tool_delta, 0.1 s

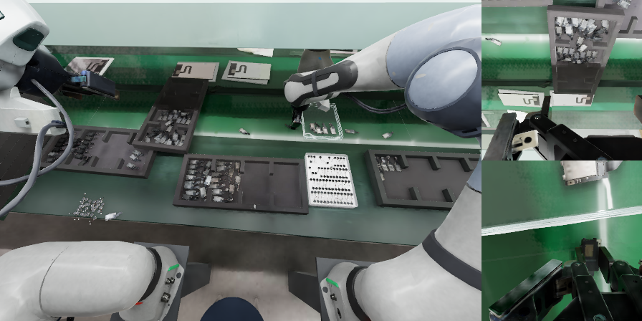R 222 712 562, -2 99 -10, -19 -10 -98, 21. L -330 303 334, 5 86 51, -100 2 8, 88. Camera 704, -3 88 47, 100 3 0

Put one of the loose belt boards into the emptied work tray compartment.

R501504473511500500479 L500500500500500500501
